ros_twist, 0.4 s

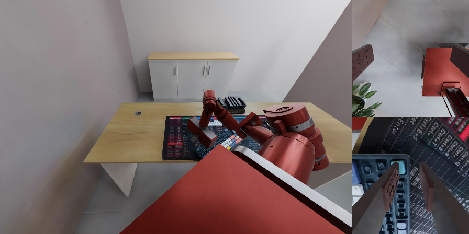R 345 -404 49, 11 -1 -99, 99 -8 11, 24. L 445 412 78, -2 0 -100, 0 -100 0, 94. Base. Head -40 40. Camera 93 -36 631, 59 -49 -64, -65 -76 0

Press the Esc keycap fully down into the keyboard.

right_twist: {linear: {x: 0.002, y: 0.001, z: -0.008}, angular: {x: 0.01, y: 0.00, z: 0.01}}
right_gripper: {position: 0.022}
left_twist: {linear: {x: 0.000, y: 0.000, z: 0.000}, angular: {x: 0.00, y: 0.00, z: 0.00}}
left_gripper: {position: 0.094}
cmd_vel: {linear: {x: 0.000, y: 0.000}, angular: {z: -0.003}}
head: {pan: 0.00, tilt: 0.00}
